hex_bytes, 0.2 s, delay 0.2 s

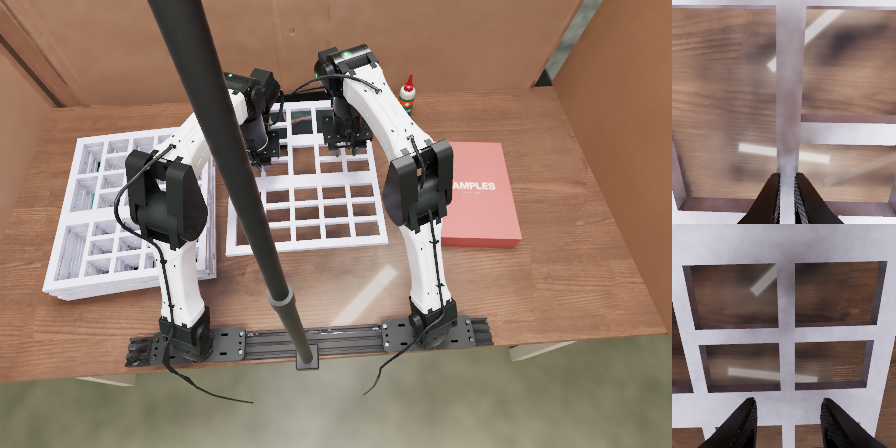R 17 682 549, 0 100 6, 100 -1 8, 35. L -178 720 534, -1 100 6, 100 0 9, 8. Camera 873, -1 88 47, 100 1 0

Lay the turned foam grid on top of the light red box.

7F57FF87D800800800A18800800800800800800FFF
